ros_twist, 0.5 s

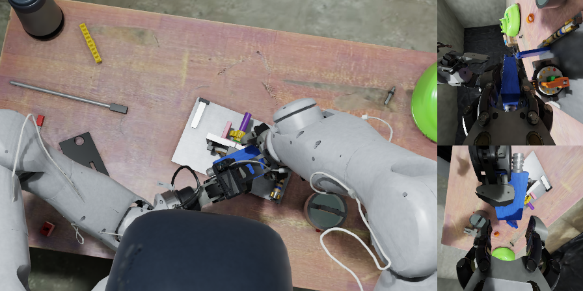R 335 -76 230, -5 21 -98, 84 54 7, 75. L 297 -50 185, 54 -81 -21, -7 21 -98, 29. Camera 181 -15 1303, 15 2 -99, 15 -99 0

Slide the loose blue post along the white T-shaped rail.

right_twist: {linear: {x: -0.011, y: -0.099, z: -0.032}, angular: {x: -0.05, y: -0.06, z: 0.33}}
right_gripper: {position: 0.029}
left_twist: {linear: {x: 0.018, y: 0.027, z: 0.023}, angular: {x: -0.08, y: 0.31, z: 0.36}}
left_gripper: {position: 0.000}
